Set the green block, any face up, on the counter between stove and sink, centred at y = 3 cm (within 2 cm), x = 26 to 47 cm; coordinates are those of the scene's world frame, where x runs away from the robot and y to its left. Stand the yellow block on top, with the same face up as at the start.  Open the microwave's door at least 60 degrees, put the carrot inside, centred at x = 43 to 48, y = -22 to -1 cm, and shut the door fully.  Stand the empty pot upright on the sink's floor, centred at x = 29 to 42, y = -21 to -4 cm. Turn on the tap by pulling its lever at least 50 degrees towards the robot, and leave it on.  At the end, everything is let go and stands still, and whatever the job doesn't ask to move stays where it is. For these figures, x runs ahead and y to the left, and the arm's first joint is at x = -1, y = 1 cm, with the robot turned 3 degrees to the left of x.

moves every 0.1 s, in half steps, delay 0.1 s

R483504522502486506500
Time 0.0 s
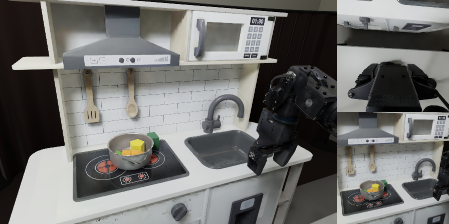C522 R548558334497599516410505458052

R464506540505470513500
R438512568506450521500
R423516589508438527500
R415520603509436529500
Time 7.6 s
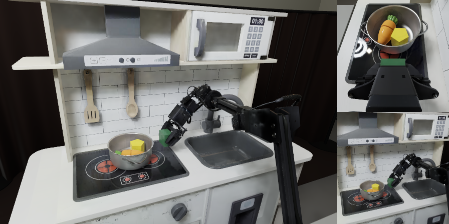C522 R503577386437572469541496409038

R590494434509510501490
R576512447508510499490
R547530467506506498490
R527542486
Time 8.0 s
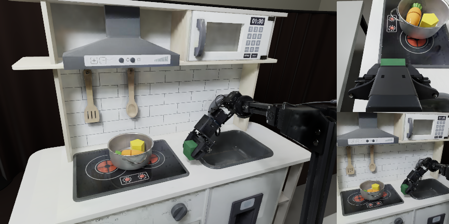C522 R518579373435572474536499407038

R511538496
R504530499
R502516499
R502508499
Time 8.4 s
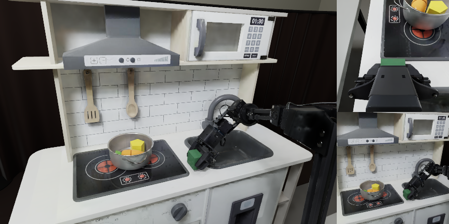C522 R520585372435572476535501406038

R502504499
R502504499
R502504499
R502504499
R503504501
R503504501
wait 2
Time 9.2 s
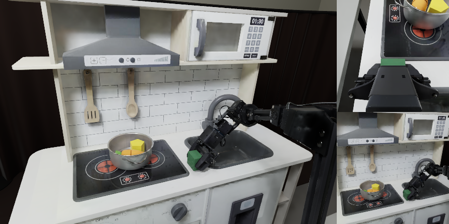C522 R520585372435572476535501406038

hold
R500502500500500500514
R500500500500498500514
R500502500500500500512
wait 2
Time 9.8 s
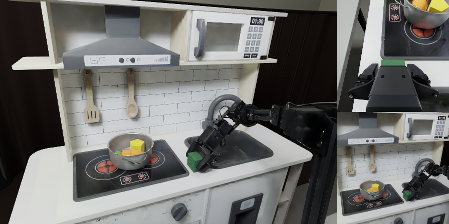C522 R520585372435573476536501407050

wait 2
R500474500
R500448500
R492438501499512498500
R484436504500528496500
R468450501499552492500
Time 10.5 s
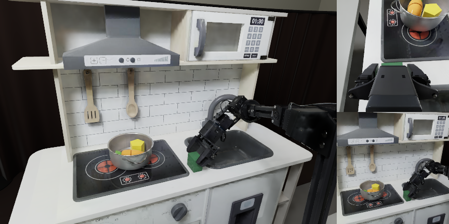C522 R520580372435573478528497404050

R454460503498572490500
R444468498496578489500
R443472492493580488500
R443472490495578487500
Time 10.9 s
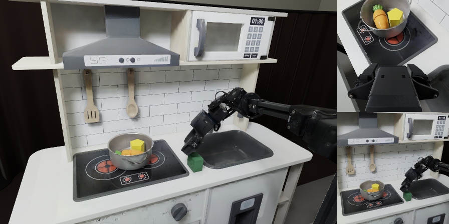C522 R514575376440579510471490405050

R439472487495574487500
R439472487496570489500
R437474487496568489500
R435468493496572489500
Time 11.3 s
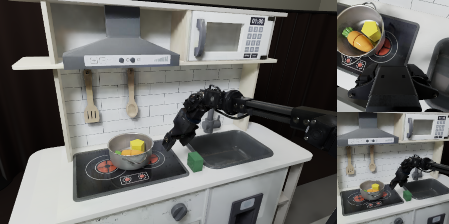C522 R507572376465587535420491441050

R433474491491576488500
R429488493488574485500
R426494496488574485500
R419512507489554489500
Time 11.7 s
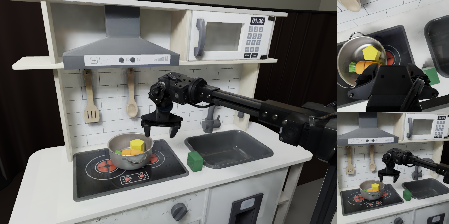C522 R498566376496590542400497498050

R415526518491536493500
R430532518493522494500
R444530517496512495500
R468518506497506497500
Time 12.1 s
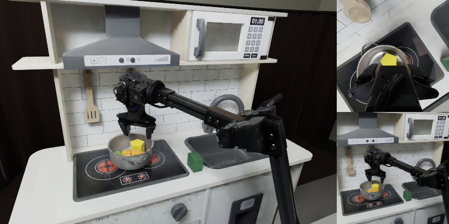C522 R484569380509592537403501523050

R485506499
R494496496
R495494493
R496494495
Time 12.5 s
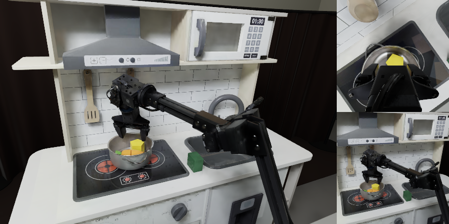C522 R482571381511593536403502524050

R496494495
R496494495
R496494495
R496494495
R496494495
R495494493
R498496494
R499496496
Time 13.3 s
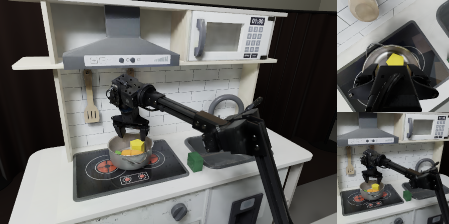C522 R482571381511593536403502524050

R499496496
R499496496
R499496496
R499496498
R499496498
R499496496
R499496496
R499496496
R502516506
R507538512500500500500
R510546515
R513544517
R513538517
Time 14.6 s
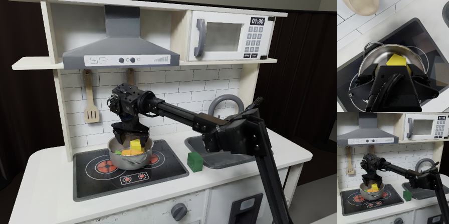C522 R482577382511593536403502522050

R510534515
R507522508
R505512502
R503502503
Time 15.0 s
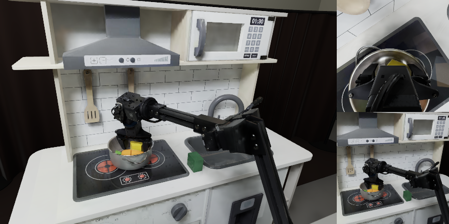C522 R483582384511593536403503523050

hold
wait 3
R501502502498500501460
R503502501498500501460
R500502500500500500463
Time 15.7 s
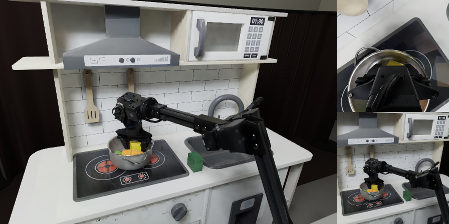C522 R483582384511593536403502523037

R500502500500500500463
R500500500498500501463
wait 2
R499478496
R495456491
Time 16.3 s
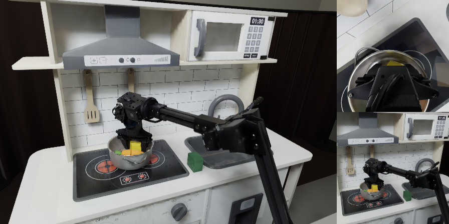C522 R483582384511593536403503523037

R489436489
R486424486
R493428481501494502490
R500436477501492502490
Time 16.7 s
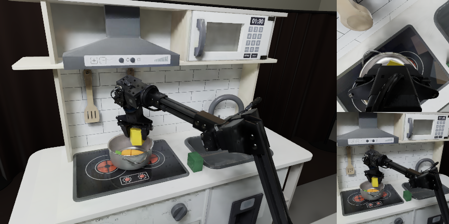C522 R484571384512593535404503527037

R529458474501486502490
R557474476501478504490
R597476474502472506490
R624474476502470506490
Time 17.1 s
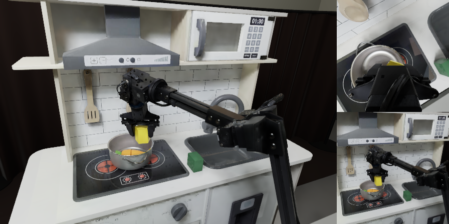C522 R490568379510593535401506513037

R635474478503472507490
R629480479504474509490
R604500480505486507490
R583516483504496505490
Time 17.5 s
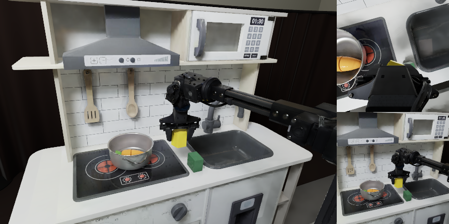C522 R514568375501594535401505491037

R548524486
R529522491
R511520494
R502516495
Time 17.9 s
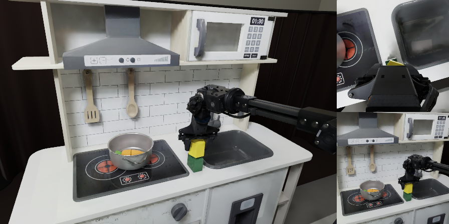C522 R523574374500594535401504490037

R499506498
R499502496
R499502496
R499500496
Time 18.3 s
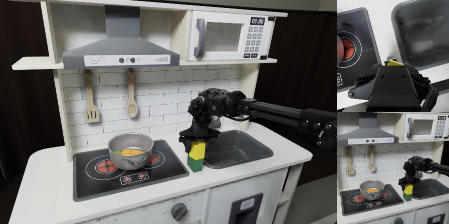C522 R523575374499593537401503490037

R500500496
R499500496
R499502496
R499500496
R499500496
R499500496
R499500496
R499500496
R499502496
R499502496501500502514
R499502496500500500513
R500502496498500501511
R498494501
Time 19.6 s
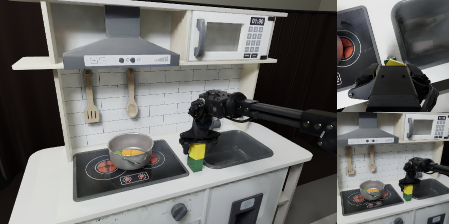C522 R523576373499593536401503490048

R498496501
hold
hold
R499470496
R496448491
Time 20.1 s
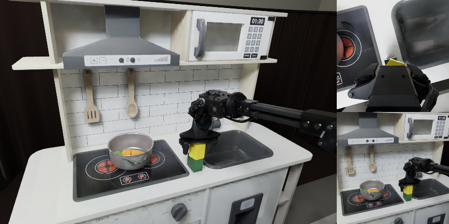C522 R523576373499593536401502490049

R499418492514496503500
R501398491526490507500
R513374495557478515500
R524356502585470521500
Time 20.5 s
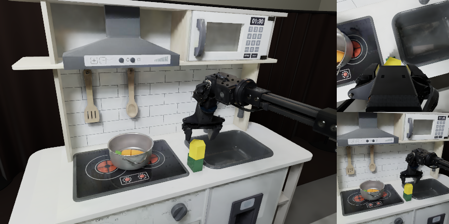C522 R524562372494589545401500486049

R530342506593474525500
R533348509586484523500
R523352526573496523500
R516352537564504521500
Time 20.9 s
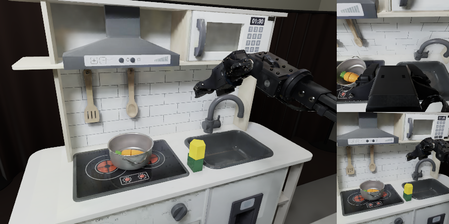C522 R527533374472547584405500468049

R503368552551506517500
R493390565540508515500
R481446580519506506500
R475484587
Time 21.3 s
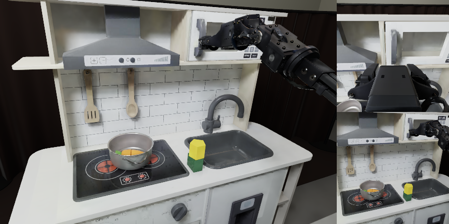C522 R527509383470512595405500470049

R479502574
R483506562
R489502534
R497500514
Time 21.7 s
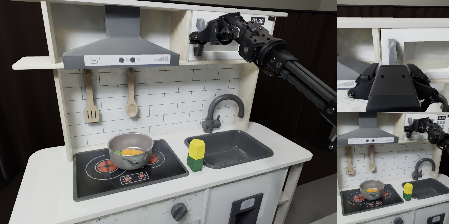C522 R524509395472513595404500472049

R499494503
R501490502
R500490500
R500492500
R500492500
R500490500
R500490500
R500490500
R501492502
R501492502
R500490500
R500492500503500501460
R500492500503500501460
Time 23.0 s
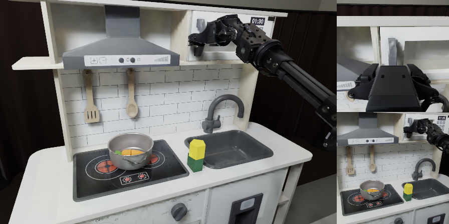C522 R523509396472513595404500472042

R500490500503500501473
R501490502503500501492
R501492502504500500495
R501492502504500500495
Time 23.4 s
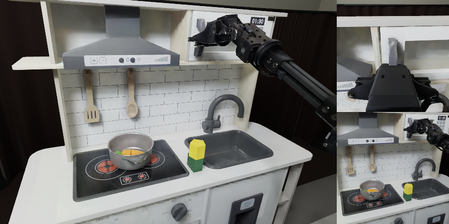C522 R523509396472513595404499471014

R501492502504500500495
R509500479504498499490
R520508458504494499490
R540514431502490499504
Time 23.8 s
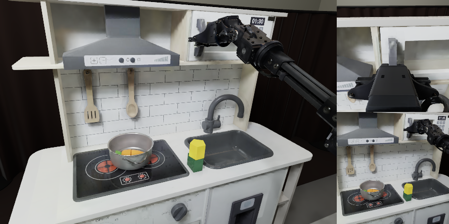C522 R524509395470511595405499470014

R555518415502490499490
R563518414500492500494
R568518421498492501494
R560514439498494501493
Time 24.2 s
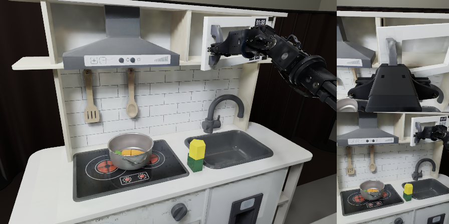C522 R533513381461509592408502461016

R552512452498498501490
R531506473
R517504487
R506502493
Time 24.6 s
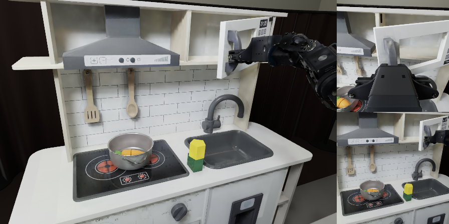C522 R540515374458510590410503457017

R507502495
R507502495
R504502494
R504502494
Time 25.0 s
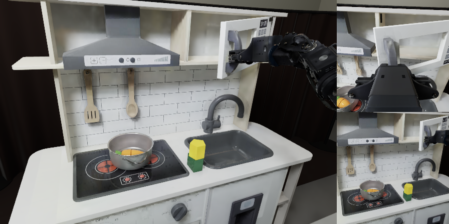C522 R540515374458510590410503457017

R505502496
R505502496
R505502496
R504502494
R504502494
R505502496
R505502496497502503535
R504502494499502503535
R502500495500500500526
R498498494500500500507
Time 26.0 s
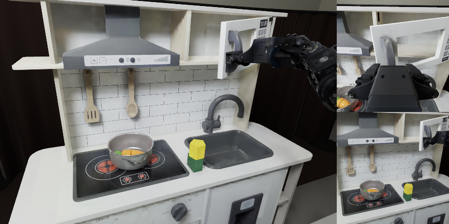C522 R541516374459511591409501459047

R499496496
R499496496
R498498494
R503492475492502495500
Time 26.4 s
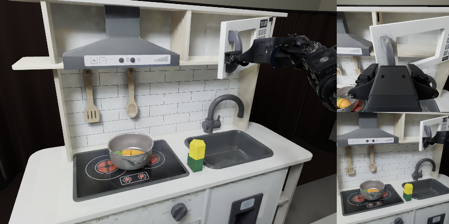C522 R541516374459511591409500459050

R507488457481508490500
R495488446477508485500
R478490442478502483500
R438516451477488485500
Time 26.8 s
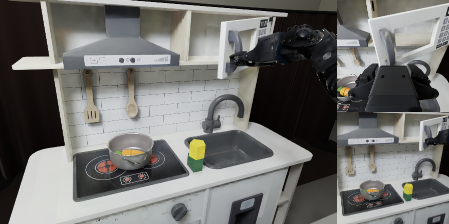C522 R542517368467529590406500466050

R410534461478480487500
R381560468471462479500
R367578471464450473500
R379592492466430466500
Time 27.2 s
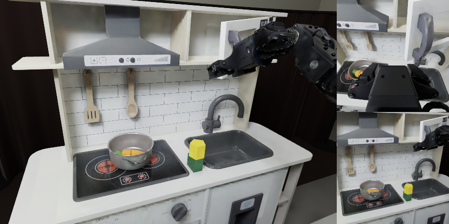C522 R527524361461547579411503454050

R401596514469414463500
R429592532469414463500
R444588543471418462500
R443588547474420465500
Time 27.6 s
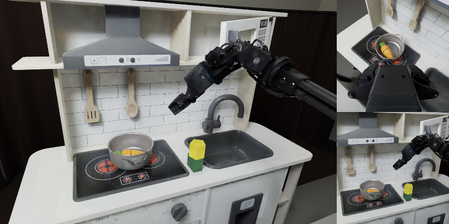C522 R507542363441573535456507411050

R437594548475422467500
R434594551480442476500
R431588550485460484500
R440572538490472491500
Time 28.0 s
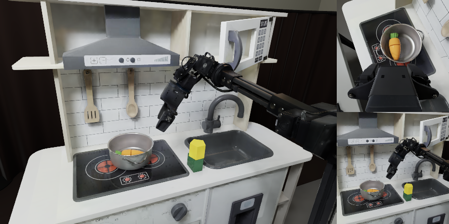C522 R496559373449586500501500400050

R447558531494482496500
R470532516497490499500
R484512504
R491496499
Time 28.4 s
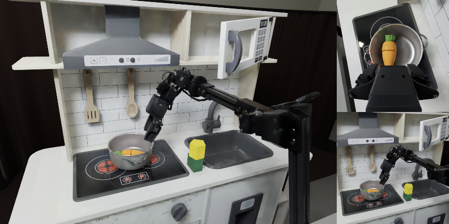C522 R489568378452587491510495401050

R493494498
R493496498
R493496498
R493496498
R493496498
R493496498
R493494498
R493496498
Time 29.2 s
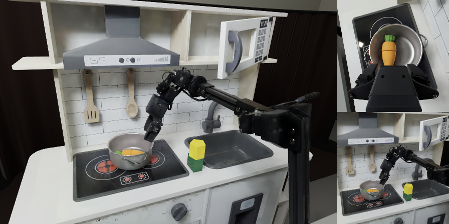C522 R489568378452587491511496401050

R493498498
R495498498
R495498498
R496498500
R496498500
R496498500
R495498498
hold
R496500500
R496498500
R496498500
R481504488510498481500
R466512479518496463500
R453522471519492461500
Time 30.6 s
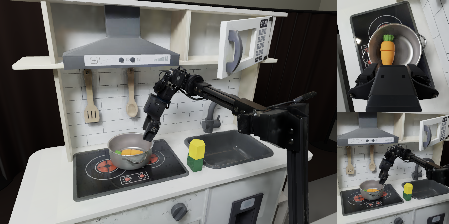C522 R487568378459591495511500401050

R452532469515490466500
R467540481509494479500
R477544490503496492500
R484546498
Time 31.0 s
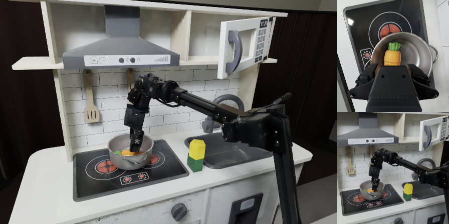C522 R480574373475597502516506402050

R489550500
R489546498
R490542497
R495528498
